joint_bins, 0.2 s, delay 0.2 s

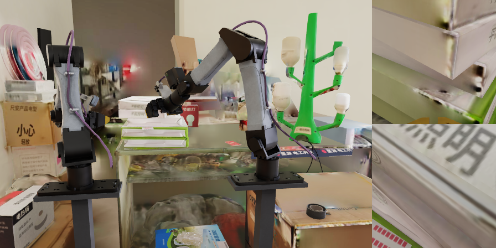R joints 37 102 62 9 4 2, 409 39 154, 72 47 -51, 55 -83 0, 87. L joints 22 114 53 38 79 22, 427 256 134, 53 -84 -8, -84 -54 3, 0. Camera -711 61 315, 98 -12 -18, -12 -99 0

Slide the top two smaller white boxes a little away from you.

127 125 125 128 128 128 238 128 128 128 128 128 128 0
